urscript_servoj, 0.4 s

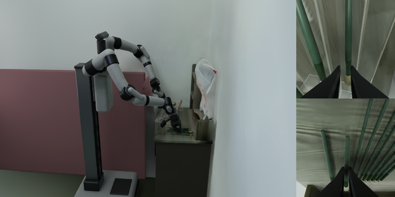R joints -32 19 -43 -71 -104 -43 -38, 535 -97 21, 38 3 -93, -3 100 2, 7. L joints -70 33 -109 -81 16 33 -20, 429 225 52, 26 15 -95, -95 19 -23, 14. Camera 463 -1760 865, -8 94 -34, 100 9 0
servoj([-0.5508, 0.3318, -0.7541, -1.2388, -1.8187, -0.7525, -0.6636]) # right
rq_move(236) # right
servoj([-1.2226, 0.5743, -1.8998, -1.4117, 0.2780, 0.5779, -0.3471]) # left
rq_move(214) # left

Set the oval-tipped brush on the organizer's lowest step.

servoj([-0.6026, 0.4626, -0.7479, -1.4117, -1.6532, -0.8649, -0.6505]) # right
rq_move(255) # right
servoj([-1.3974, 0.6333, -1.9482, -1.6043, 0.2566, 0.5511, -0.3321]) # left
rq_move(165) # left
